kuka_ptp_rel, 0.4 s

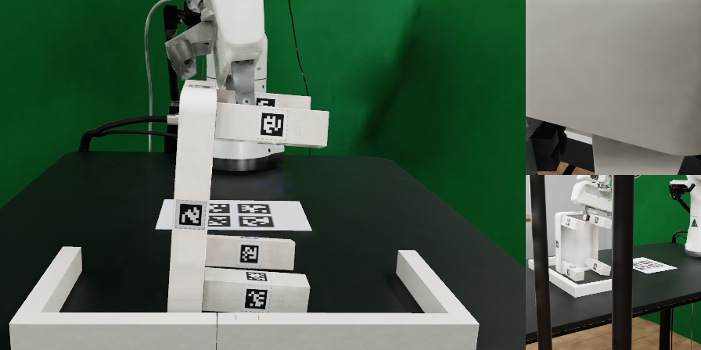R joints -22 4 19 -146 33 166 -80, 498 -39 186, 28 13 -95, -96 3 -28, 67. Camera 1151 -107 276, -96 14 -24, 13 99 3

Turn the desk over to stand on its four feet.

PTP_REL {A1 0.09, A2 0.05, A3 -0.03, A4 0.02, A5 -0.15, A6 0.07, A7 0.19}
GRIP(68.5)
